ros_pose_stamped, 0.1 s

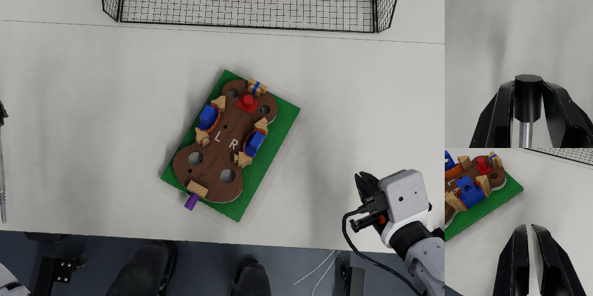R 296 -207 150, 69 50 -53, 58 -82 -2, 5. L 296 386 85, 31 9 -95, 38 -93 3, 22. Camera 144 -33 823, 22 5 -97, 21 -98 0
right_pose: {position: {x: 0.2961, y: -0.2066, z: 0.1505}, orientation: {x: -0.834, y: -0.260, z: -0.461, w: 0.156}}
right_gripper: {position: 0.0048}
left_pose: {position: {x: 0.2962, y: 0.3863, z: 0.0850}, orientation: {x: -0.968, y: -0.191, z: -0.164, w: 0.015}}
left_gripper: {position: 0.0217}

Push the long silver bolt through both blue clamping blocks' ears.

right_pose: {position: {x: 0.3053, y: -0.1639, z: 0.1472}, orientation: {x: -0.815, y: -0.317, z: -0.451, w: 0.177}}
right_gripper: {position: 0.0050}
left_pose: {position: {x: 0.3132, y: 0.3903, z: 0.1053}, orientation: {x: -0.964, y: -0.204, z: -0.163, w: 0.040}}
left_gripper: {position: 0.0104}
